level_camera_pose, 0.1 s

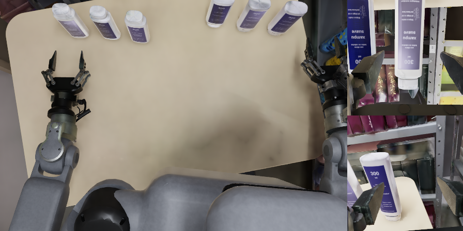R 393 866 263, -7 23 97, 100 4 6, 73. L -292 934 244, -1 28 96, -100 0 -1, 72. Camera 1045, 0 100 7, 100 0 0
R598717316493523597600504506073 L427734311499528596400500499072

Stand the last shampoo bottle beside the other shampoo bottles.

R598716316493523597600504506073 L427733310499527596400500499073
